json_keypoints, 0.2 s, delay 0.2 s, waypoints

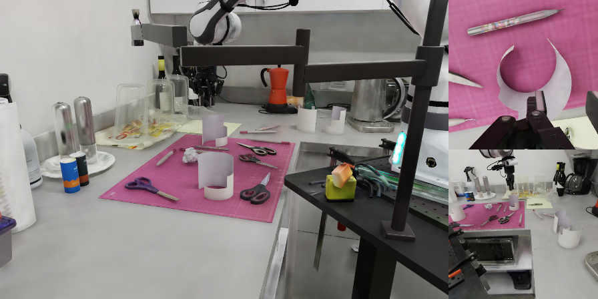R 666 285 155, 1 1 -100, 81 59 1, 40. Camera -506 759 413, 86 -40 -33, -42 -91 0
{"arm": {"points": [665.1, 284.5, 275.3, 641.7, 267.6, 155.0, 689.8, 302.9, 155.5]}}

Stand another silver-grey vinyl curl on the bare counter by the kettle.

{"arm": {"points": [677.7, 292.0, 261.5, 652.3, 275.4, 141.5, 703.2, 308.0, 141.5]}}
